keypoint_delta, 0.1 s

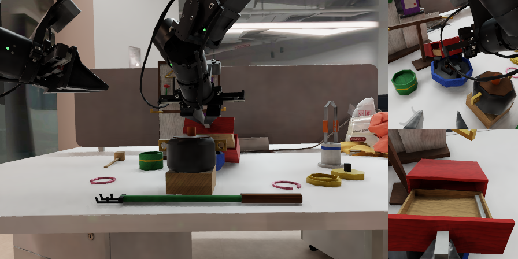R 28 -3 537, 21 56 80, 96 2 -27, 10. L -162 -62 404, 69 26 68, 70 0 -71, 28. Camera 118, 0 3 100, 100 2 0

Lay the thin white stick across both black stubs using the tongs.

R525495500515494501496493506 L500500500503500497497500504
